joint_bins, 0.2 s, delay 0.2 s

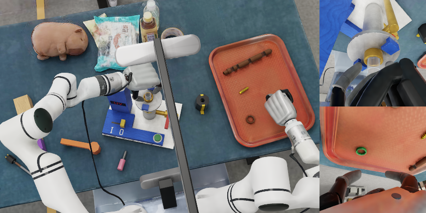R joints -15 -76 32 -83 -117 51 -55, 297 -473 102, 34 -47 -81, 85 52 6, 45, tips 1 91 130, -12 130 152, -14 79 83, -30 81 74, -49 81 77. L joints -88 -71 5 -71 121 42 -47, 391 -14 206, -40 -12 -91, 30 -96 0, 37, tips 5 90 125, 27 124 146, 27 71 84, 38 79 72, 51 86 60. Camera -53 46 1417, 31 -7 -95, -22 -98 0

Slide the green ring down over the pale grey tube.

131 127 128 138 133 126 137 131 128 128 128 128 128 128 128 128 128 128 128 128 128 128 128 128 128 128 128 128 128 128 111 128 128 128 128 128 128 128 128 128 128 128 128 128 128 128
